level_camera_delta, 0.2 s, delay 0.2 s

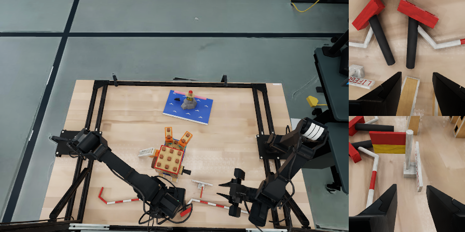R 198 955 94, -78 58 22, 24 -5 97, 28. L -38 933 75, 22 97 6, -97 21 15, 32. Camera 1034, 0 91 42, 100 0 0

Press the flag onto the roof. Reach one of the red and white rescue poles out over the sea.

R511509505499499505499 L509510496494504506499
